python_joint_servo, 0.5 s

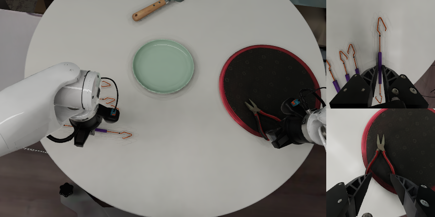R joints -85 -35 78 -92 6 53 52, 414 -349 32, 28 20 -94, 59 -81 0, 50. L joints 29 -52 -6 -85 10 39 -72, 418 148 31, -1 0 -100, -99 16 1, 7. Camera 148 0 865, 36 -5 -93, -2 -100 5
right.servo_j([-1.485, -0.607, 1.362, -1.600, 0.099, 0.924, 0.911])
right.gripper.move(0.050)
left.servo_j([0.503, -0.916, -0.107, -1.490, 0.173, 0.679, -1.258])
left.gripper.move(0.007)

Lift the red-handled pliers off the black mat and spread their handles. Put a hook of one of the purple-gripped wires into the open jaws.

right.servo_j([-1.646, -0.537, 1.395, -1.785, 0.114, 0.859, 0.919])
right.gripper.move(0.057)
left.servo_j([0.483, -1.018, -0.036, -1.600, 0.188, 0.812, -1.255])
left.gripper.move(0.000)
